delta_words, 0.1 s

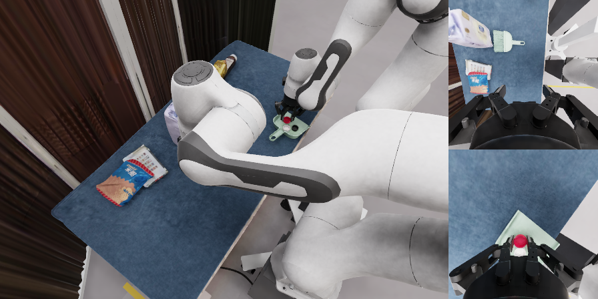R 272 905 763, 0 100 0, 99 0 -10, 29. L -52 637 365, 0 100 2, 83 1 -55, 85. Camera 936, 0 83 55, 100 0 0

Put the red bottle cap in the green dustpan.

R down 5 tipaway 0 close 29
